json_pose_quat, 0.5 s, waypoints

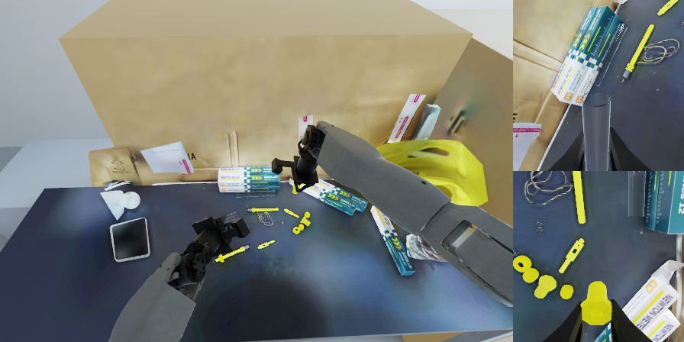R 699 -81 106, 2 13 -99, 100 0 2, 21. L 557 145 123, 86 -29 -43, -51 -47 -72, 19. Base. Camera 159 60 742, 69 0 -72, 0 -100 1
{"right": {"position": [0.699, -0.081, 0.106], "rotation": [0.038, -0.703, -0.708, -0.054], "gripper": 0.021}, "left": {"position": [0.557, 0.145, 0.123], "rotation": [0.156, -0.688, 0.490, -0.513], "gripper": 0.019}, "base": [0.000, 0.000, 0.000]}

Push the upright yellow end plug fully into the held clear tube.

{"right": {"position": [0.659, -0.040, 0.148], "rotation": [0.110, -0.720, -0.671, -0.136], "gripper": 0.000}, "left": {"position": [0.559, 0.140, 0.123], "rotation": [0.155, -0.687, 0.490, -0.513], "gripper": 0.000}}
